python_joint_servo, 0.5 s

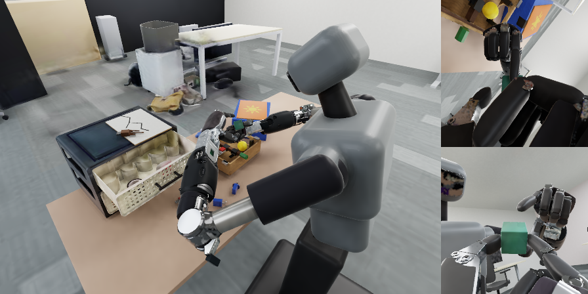R joints -64 -39 58 -87 -97 1 36, 330 -2 248, -42 68 60, 71 66 -25, 28, tips 23 21 161, 9 60 150, -2 34 79, -16 33 80, -26 24 71. L joints -58 51 -39 -108 9 -6 -7, 330 20 259, 0 -92 -39, 56 -32 76, 56, tips -23 2 164, -11 73 149, 2 34 81, 17 33 81, 27 23 72. Camera -56 613 679, 49 -64 -59, -80 -61 0
right.servo_j([-1.122, -0.685, 1.005, -1.510, -1.692, 0.010, 0.621])
right.gripper.move(0.028)
right.move_thumb(0.023, 0.021, 0.161)
right.move_index(0.009, 0.060, 0.150)
right.move_middle(-0.002, 0.034, 0.079)
right.move_ring(-0.016, 0.033, 0.080)
right.move_little(-0.026, 0.024, 0.071)
left.servo_j([-1.016, 0.883, -0.683, -1.890, 0.164, -0.103, -0.123])
left.gripper.move(0.056)
left.move_thumb(-0.023, 0.002, 0.164)
left.move_index(-0.011, 0.073, 0.149)
left.move_middle(0.002, 0.034, 0.081)
left.move_ring(0.017, 0.033, 0.081)
left.move_little(0.027, 0.023, 0.072)

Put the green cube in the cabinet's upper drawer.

right.gripper.move(0.000)
right.move_index(0.009, 0.059, 0.150)
left.servo_j([-1.030, 0.851, -0.703, -1.880, 0.143, -0.082, -0.113])
left.gripper.move(0.054)
